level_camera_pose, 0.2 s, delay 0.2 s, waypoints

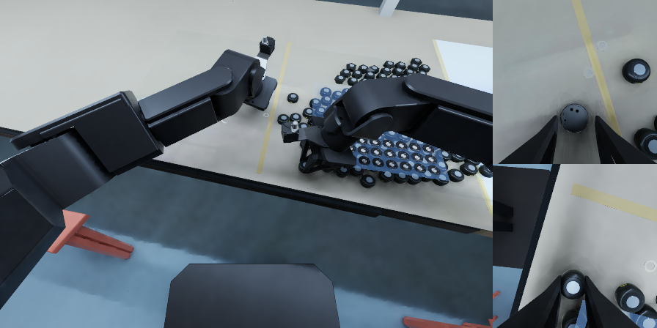R 130 405 230, -33 94 -5, -9 2 100, 24. L 33 402 423, 27 84 48, 88 0 -48, 39. Base. Camera 422, 0 87 50, 100 0 0
R532601307467594495491502600024 L508600356527584548588500452039 B500500500

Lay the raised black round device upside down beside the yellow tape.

R527592311446584503497495600014 L511590354545580540584477452054 B500500501
